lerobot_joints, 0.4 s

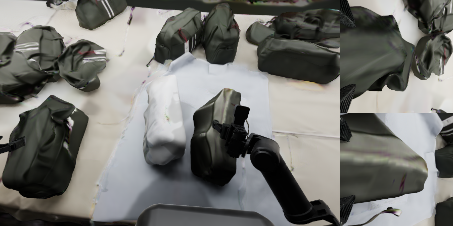R joints -17 -31 26 -112 -79 45 -66, 522 -198 232, 68 -10 -72, -15 -99 0, 78. L joints 52 56 60 -91 50 39 -30, 324 715 297, 70 7 -71, 10 -100 0, 95. Camera 143 36 957, 49 6 -87, 11 -99 0
{"right_j1.pos": -17.4, "right_j2.pos": -31.3, "right_j3.pos": 25.7, "right_j4.pos": -111.8, "right_j5.pos": -79.1, "right_j6.pos": 44.6, "right_j7.pos": -66.0, "right_grip.pos": 83, "left_j1.pos": 51.8, "left_j2.pos": 55.6, "left_j3.pos": 59.8, "left_j4.pos": -90.5, "left_j5.pos": 50.4, "left_j6.pos": 38.9, "left_j7.pos": -30.2, "left_grip.pos": 100}

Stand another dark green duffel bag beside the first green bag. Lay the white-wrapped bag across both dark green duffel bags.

{"right_j1.pos": -20.3, "right_j2.pos": -31.8, "right_j3.pos": 21.9, "right_j4.pos": -121.2, "right_j5.pos": -92.3, "right_j6.pos": 51.1, "right_j7.pos": -76.4, "right_grip.pos": 100, "left_j1.pos": 51.8, "left_j2.pos": 55.6, "left_j3.pos": 59.8, "left_j4.pos": -90.5, "left_j5.pos": 50.4, "left_j6.pos": 38.9, "left_j7.pos": -30.2, "left_grip.pos": 100}
